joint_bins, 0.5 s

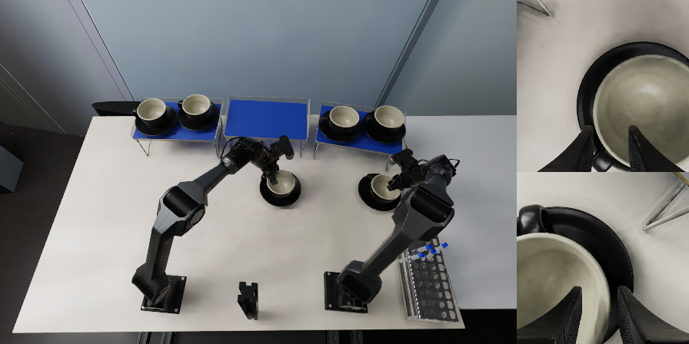R joints -34 118 -81 24 52 -86, 362 -514 77, 31 15 -94, 46 -89 1, 28. L joints -34 124 -106 -15 54 41, 391 -72 118, 16 -35 -92, -96 -27 -6, 23. Camera -129 -18 986, 50 0 -86, 0 -100 0

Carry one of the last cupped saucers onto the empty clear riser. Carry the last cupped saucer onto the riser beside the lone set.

135 89 164 117 106 129 55 117 86 209 135 78 161 57
